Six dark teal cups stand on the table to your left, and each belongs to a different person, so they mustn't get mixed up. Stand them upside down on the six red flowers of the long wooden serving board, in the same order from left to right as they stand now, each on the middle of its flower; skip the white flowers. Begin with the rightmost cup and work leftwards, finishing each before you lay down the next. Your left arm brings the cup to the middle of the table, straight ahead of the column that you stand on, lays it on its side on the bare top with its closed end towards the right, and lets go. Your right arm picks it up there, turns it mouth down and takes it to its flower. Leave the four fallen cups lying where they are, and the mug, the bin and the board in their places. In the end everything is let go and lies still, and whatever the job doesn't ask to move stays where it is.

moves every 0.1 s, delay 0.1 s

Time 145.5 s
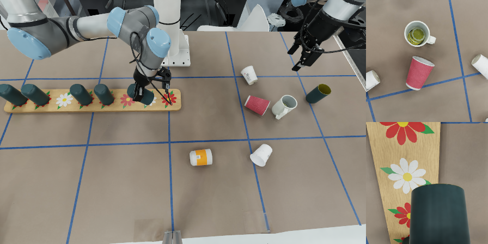C566 R460662359458591498505500400068 L613616367489599491486490402088

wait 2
R493504503500501505490
R478515511500502516490
R458523522500504532490
R441525532499503547490
R433518539498501557490
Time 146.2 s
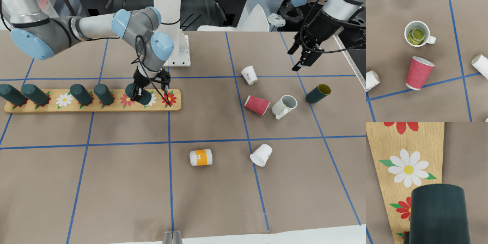C566 R456665361448585499503500400068 L613616367489599491486490402088

R437506539498497559490
R451497533498496550490
R468493522499496535490
R482493513499497521490
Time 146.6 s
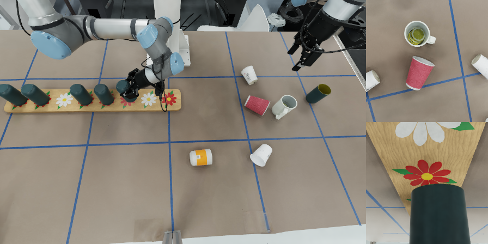C566 R440669370416553497503500400068 L613616367489599491486490402088

R492496507500498511490
R496498503500499505490
R499499502
hold
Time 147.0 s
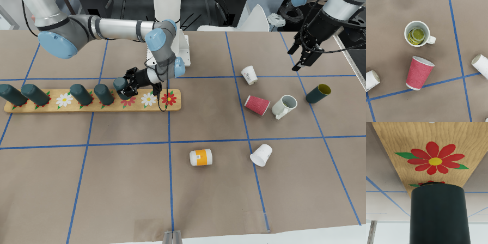C566 R437667372409542495505500400068 L613616367489599491486490402088

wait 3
L503505500
L512518501501500496500
L526538503501499490500
L545562506501499483500
